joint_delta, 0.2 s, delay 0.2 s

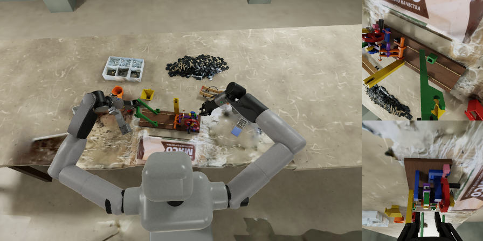R joints 124 51 -126 -87 -117 -25 -61, 473 -155 150, 11 57 -82, -99 17 -1, 25. L joints -81 60 59 -95 5 -42 -73, 495 190 200, 41 -45 -79, -11 84 -53, 12. Camera -122 -22 1145, 48 -1 -88, -5 -100 -1

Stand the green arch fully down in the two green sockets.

R500500500500500500500501 L273324710541547468430488
